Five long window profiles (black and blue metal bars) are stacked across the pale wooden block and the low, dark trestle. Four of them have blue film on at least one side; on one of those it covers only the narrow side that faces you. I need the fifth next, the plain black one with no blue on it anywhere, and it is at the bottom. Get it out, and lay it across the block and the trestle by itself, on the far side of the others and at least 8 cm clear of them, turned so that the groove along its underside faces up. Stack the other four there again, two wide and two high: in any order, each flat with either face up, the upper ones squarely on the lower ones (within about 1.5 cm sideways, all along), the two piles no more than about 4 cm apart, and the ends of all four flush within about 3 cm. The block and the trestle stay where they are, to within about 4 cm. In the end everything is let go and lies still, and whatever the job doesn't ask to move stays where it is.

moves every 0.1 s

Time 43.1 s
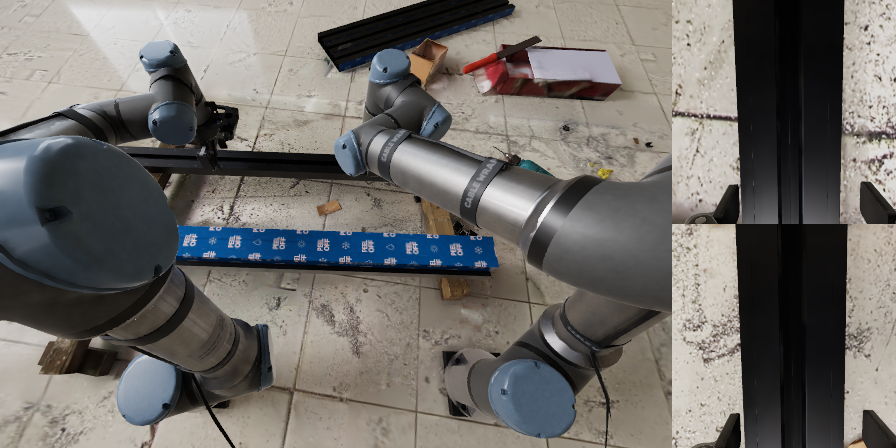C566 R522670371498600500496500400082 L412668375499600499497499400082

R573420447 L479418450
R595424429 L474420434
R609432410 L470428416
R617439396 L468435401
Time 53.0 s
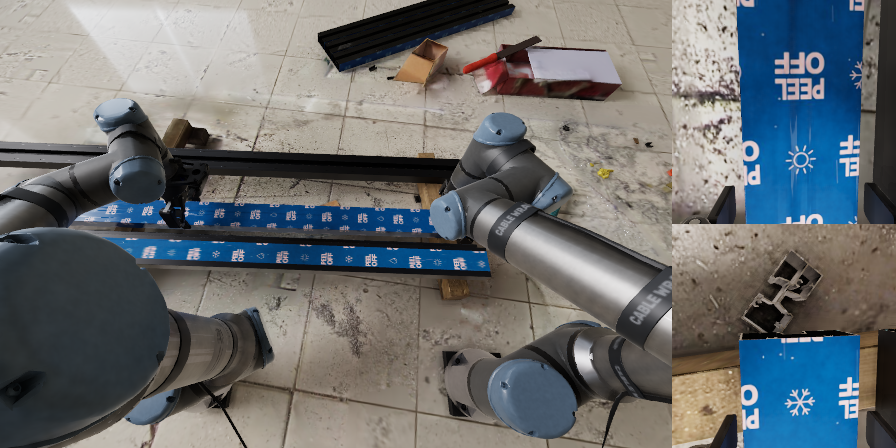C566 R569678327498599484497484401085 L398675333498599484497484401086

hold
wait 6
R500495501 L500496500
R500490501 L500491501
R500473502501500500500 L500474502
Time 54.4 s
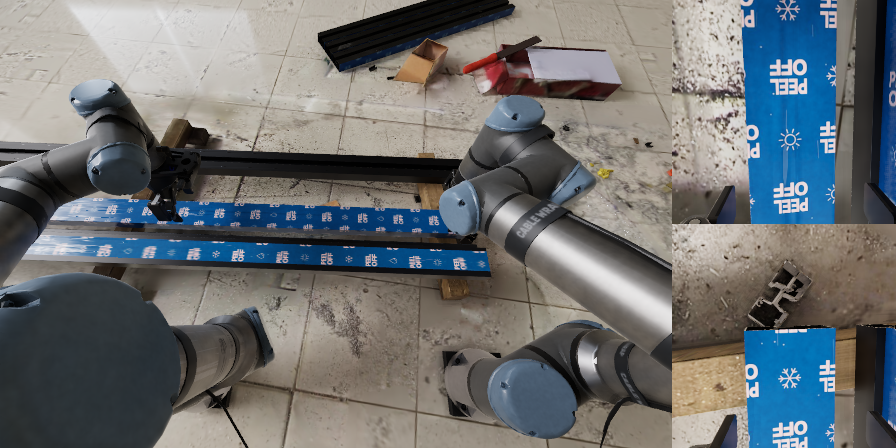C566 R569665327498599488497488401085 L398662333498599488497488401086

R500429484514500500500 L500430484514500499500
R500445463512500500500 L500445463511500499500
R499459445509500500500 L499460445508500500500
R500475428505500500500 L499475428505500500500
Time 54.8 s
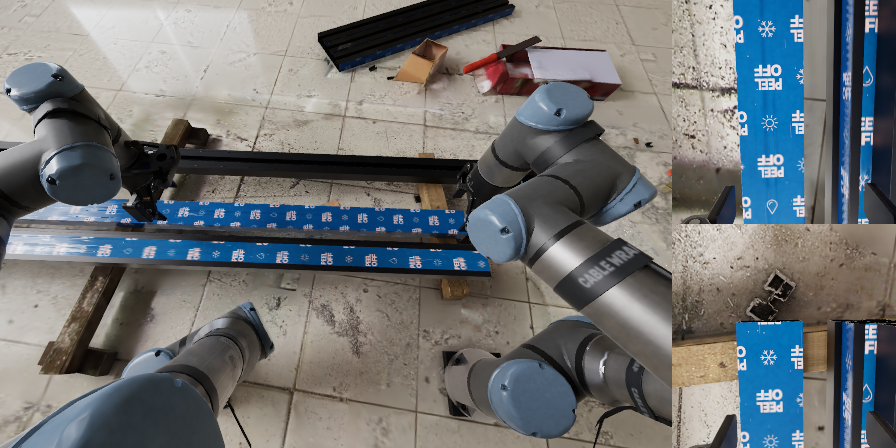C566 R568650320498600498497498400085 L398647326498600498497498400086

R500485417 L499486418
R500492423 L500492423
R500496431 L500496431
R501498451 L501498451
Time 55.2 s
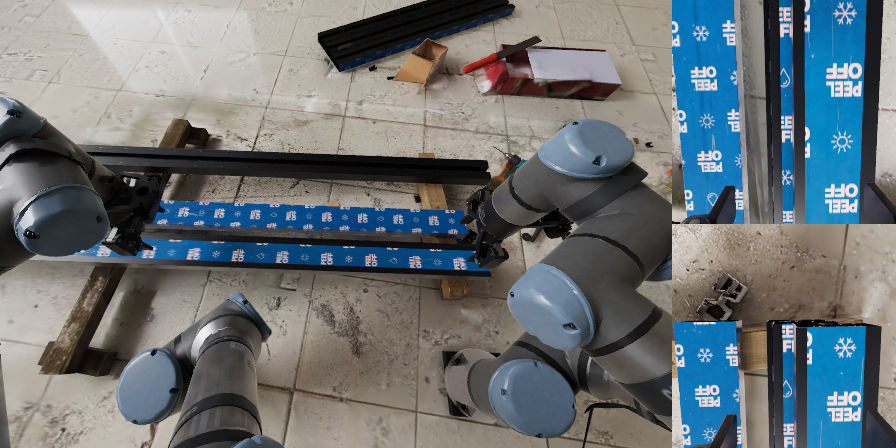C566 R568647301498600500497500400085 L397644307498600500497500400086

R501500468 L501500468
R501500482 L501500482
R501500491 L501500491
R501500496 L501500496
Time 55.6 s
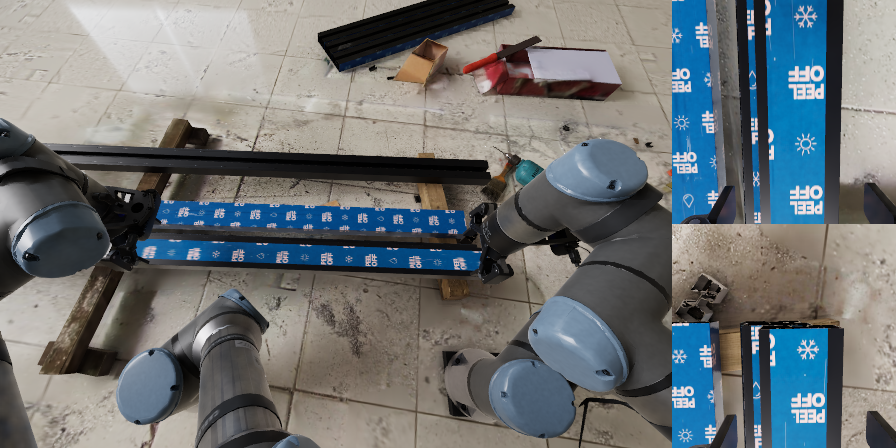C566 R568647295498600500497500400085 L398644301498600500497500400086

R501500498
hold
hold
hold
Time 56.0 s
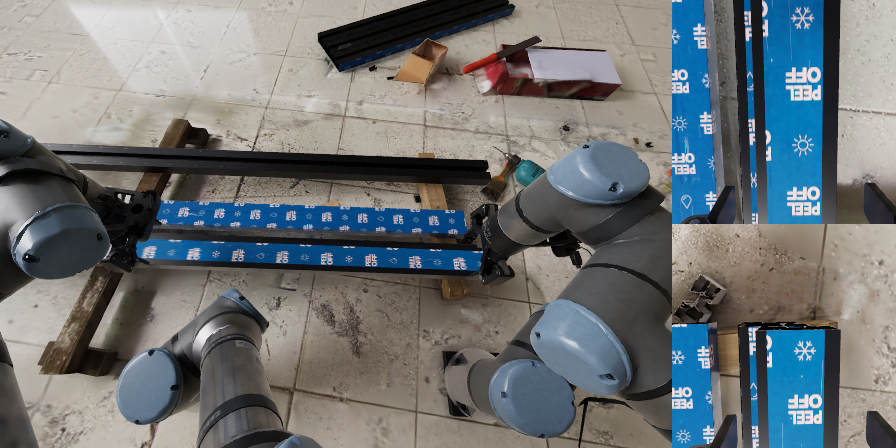C566 R568647295498600500497500400085 L398644301498600500497500400086

hold
R500503501 L499503501
R500505501 L499505501
R499516501 L499516501
R499526500 L499526500
R499536500 L499536500
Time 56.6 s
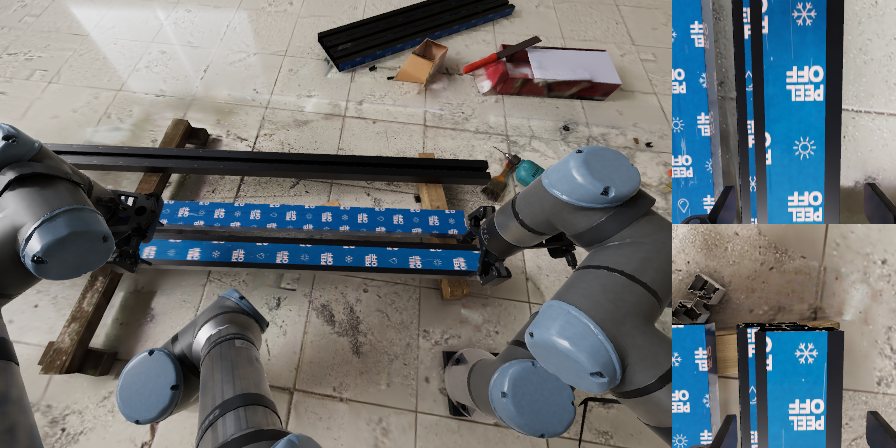C566 R568650295498600500497500400085 L398647301498600500497500400086

R499543500 L499543500
R499539500 L499539500
R499533500 L499533500
R499522500 L500522500
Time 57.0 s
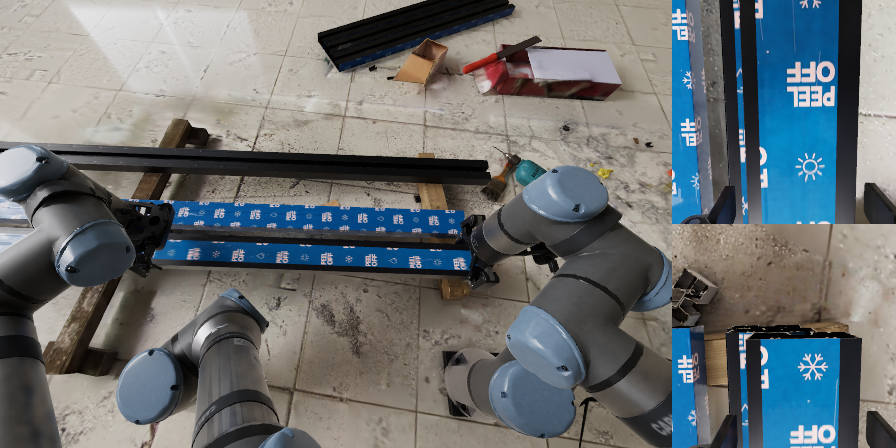C566 R568660295498600500497500400085 L398657301498600500497500400086

R499513500 L500514500
R499507500 L500507500
R499503500 L500504500
hold
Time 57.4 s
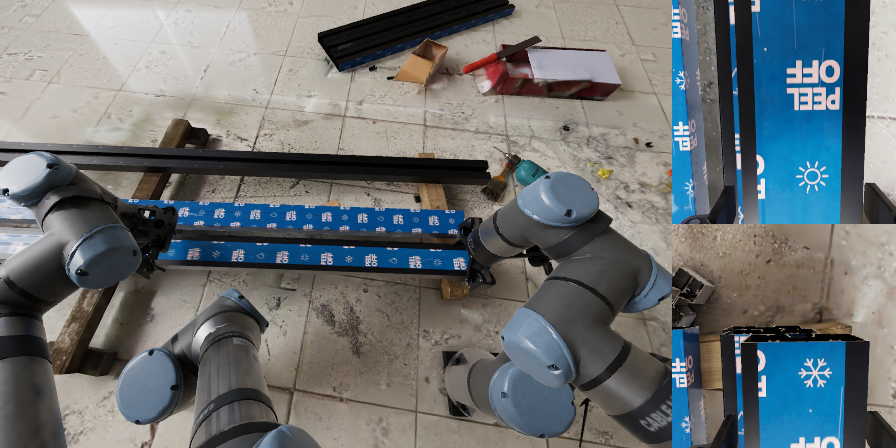C566 R568662295498600500497500400085 L398659301498600500497500400086

hold
hold
hold
hold
R500500500500501499460 L500499500500500500460
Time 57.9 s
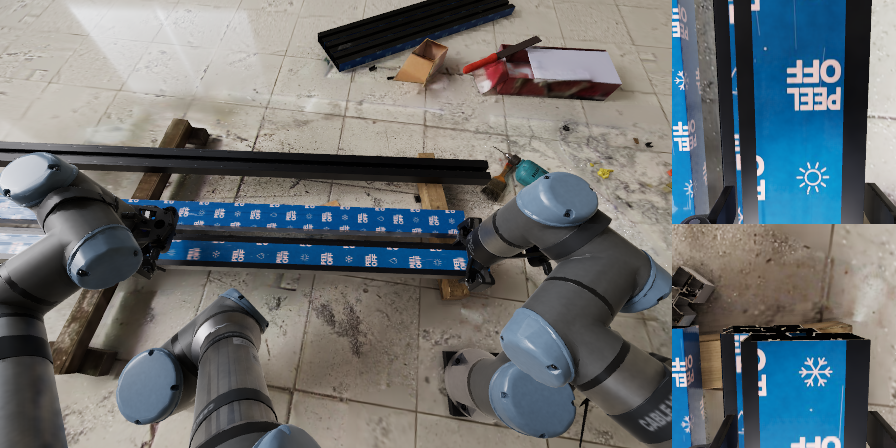C566 R568662295498600500497500400085 L398659301498600500497500400086

R500500500500501499460 L500499500500500500460
R501500500500501499460 L500499500500500500460
hold
R501500500500500500460 L500499500500500500460
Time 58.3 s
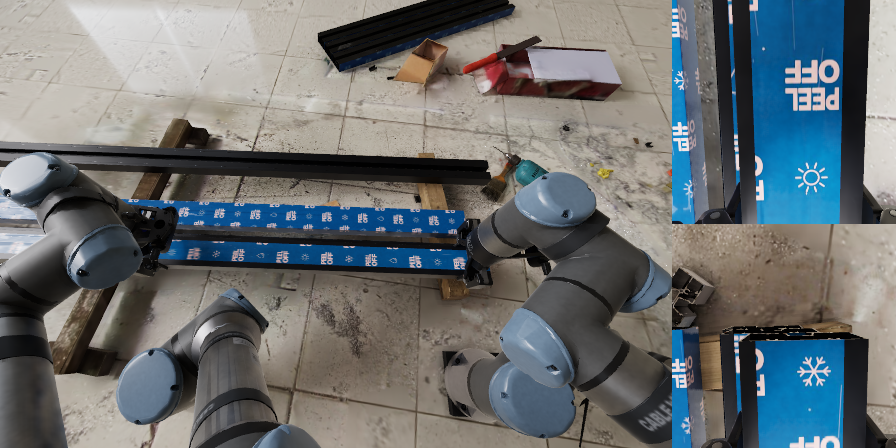C566 R568662295499600500496500400071 L398659301498600500497500400071

R501500500500500500460 L499499500500500500460
R500500500500500500460 L499499500500500500460
L499499500500500500460
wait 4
R501498500 L500498500
R501496500 L500497500
R501492501 L500492501
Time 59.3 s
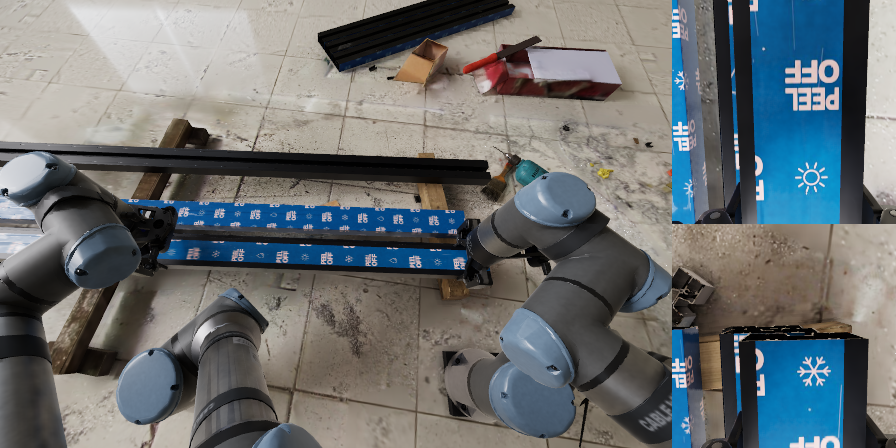C566 R568662295499600500496500400071 L398659301499600500497500400071

R501488501 L500489501
R501489512 L500489512
R501491523 L501491523
R502494543 L501494542
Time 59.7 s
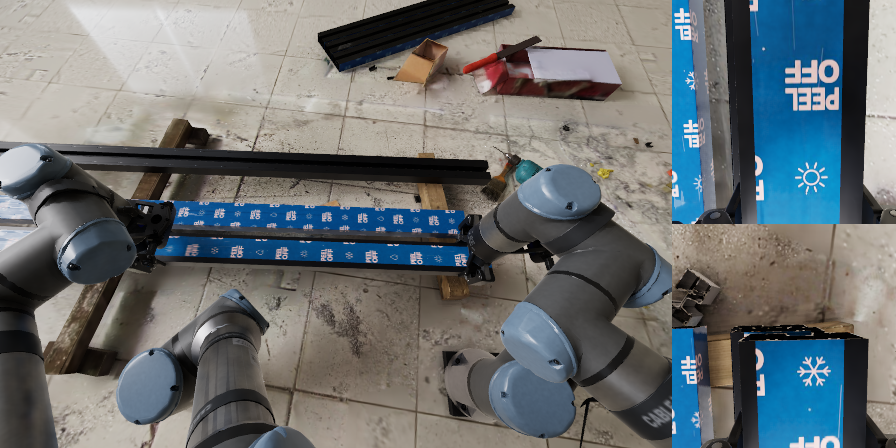C566 R568660297499600500496500400071 L398657303499600500497500400071

R503496561 L502497559
R503500574 L502501572
R504503582 L503504579
R504514574 L503515572
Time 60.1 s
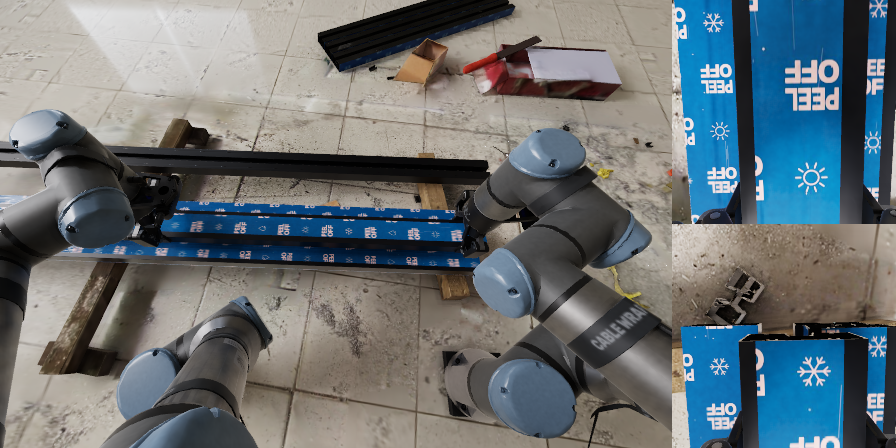C566 R568659313499600500497500400071 L398656319499600500497500400071

R504524564 L503524562
R503528544 L502528543
R502528528 L501529527
R502521516 L501522515
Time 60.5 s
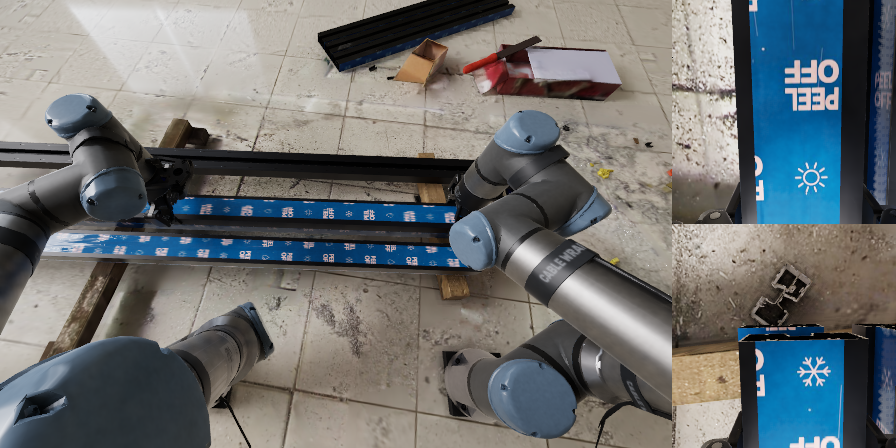C566 R569664324499600500497500400071 L398661330499600500497500400071

R501514508 L501515507
R502508503 L501510502
R502504501 L501505500
R502502501 L501503500
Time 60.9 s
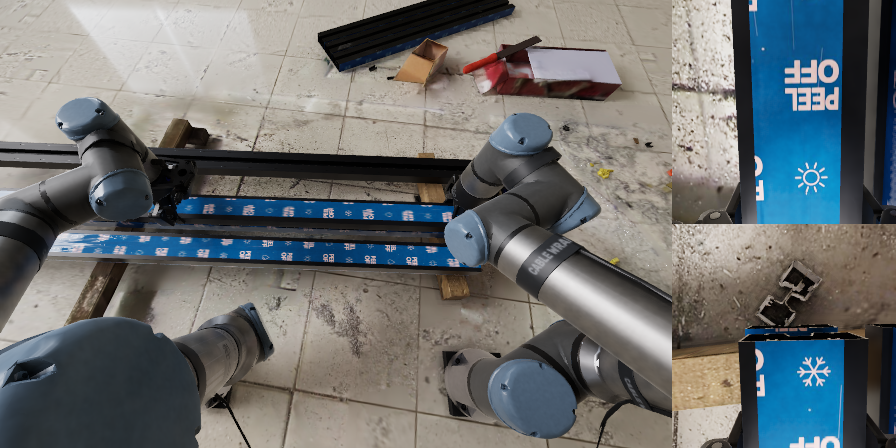C566 R569667326499600500497500400071 L398664332498600500497500400071

R502501500 L501502499
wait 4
R501501500 L500502499
R501502500 L500503499
R501505499 L500506499
R501508499 L500509499
R501508499 L500508499
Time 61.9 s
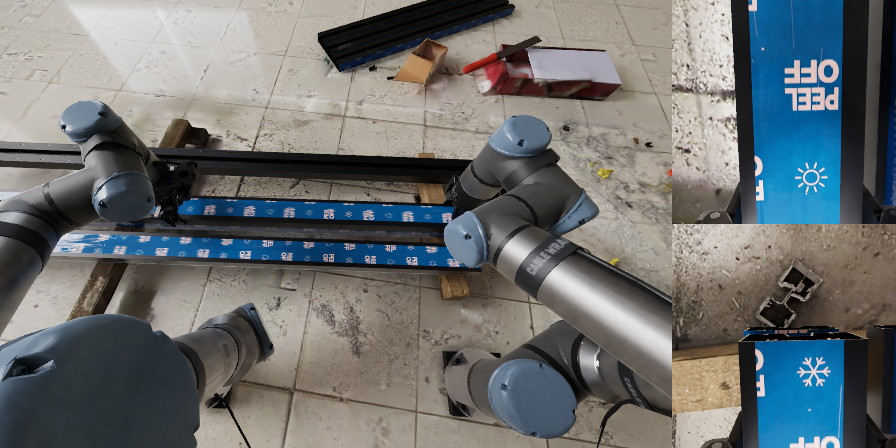C566 R569669326499600500497500400071 L398666332498600500497500400071

R501507499 L500507499
R501505499 L500505499
R501504499 L500504499
R501503500500500500514 L500503499500500500514
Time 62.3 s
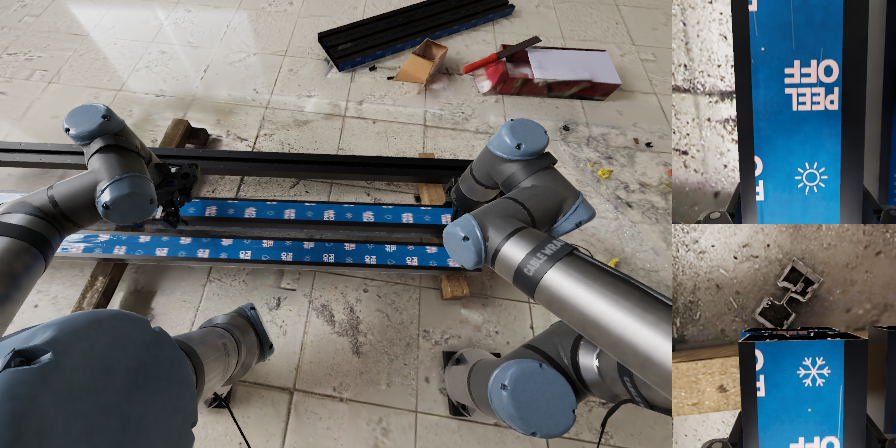C566 R569670326499600500496500400071 L398667332499600500497500400071

R501502500500500500511 L500502500500500500511
R501501500500500500511 L500502500500500500511
R501500500500500500511 L500501500500500500511
R500500500500500500507 L500501499500500500511
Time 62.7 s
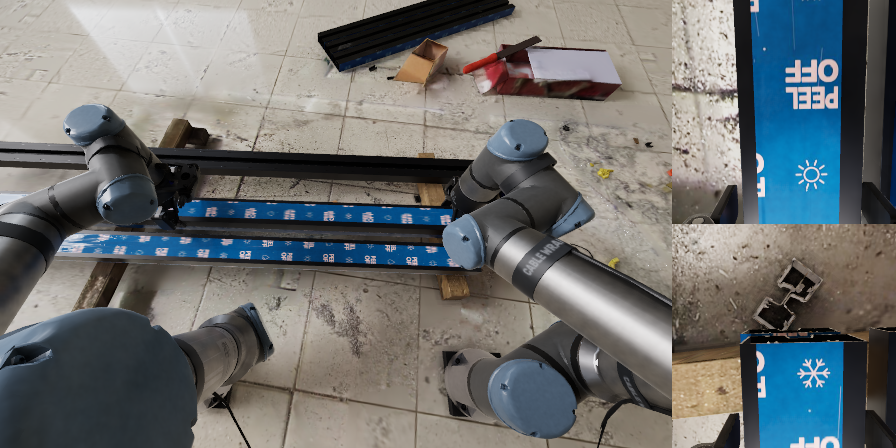C566 R569670326499600500496500400082 L398667332498600500497500400082

L501501499
L501501499
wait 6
R500496500 L500496500
R500492500 L500493500
R500475500 L500476500
